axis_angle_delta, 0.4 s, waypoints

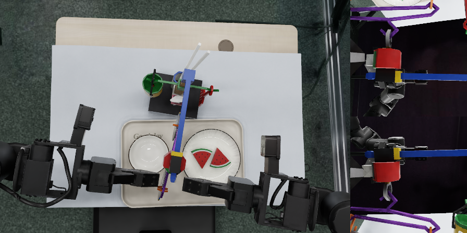R 191 -62 299, 14 97 -17, 0 -17 -98, 0. L 204 19 299, -14 -97 -18, -5 -17 98, 0. Camera 298 16 867, 6 -8 -100, 1 -100 8

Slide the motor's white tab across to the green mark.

right position: 0.2 1.3 0.0; rotation: -0.99 0.06 0.09 0.3
left position: 0.0 0.0 0.0; rotation: 0.20 -0.90 0.39 0.2
